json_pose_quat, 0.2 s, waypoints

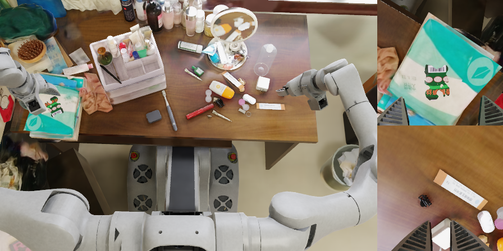R 558 -379 82, 29 24 -93, -56 83 4, 25. L 468 498 158, 15 9 -98, -50 87 0, 101. Camera -13 -10 1306, 32 -1 -95, 1 -100 1
{"right": {"position": [0.558, -0.379, 0.082], "rotation": [0.179, -0.282, 0.940, 0.073], "gripper": 0.025}, "left": {"position": [0.468, 0.498, 0.158], "rotation": [0.084, -0.257, 0.962, 0.024], "gripper": 0.101}}

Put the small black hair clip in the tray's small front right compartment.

{"right": {"position": [0.560, -0.417, 0.083], "rotation": [0.085, -0.473, 0.876, 0.050], "gripper": 0.023}, "left": {"rotation": [0.084, -0.258, 0.962, 0.024], "gripper": 0.102}}
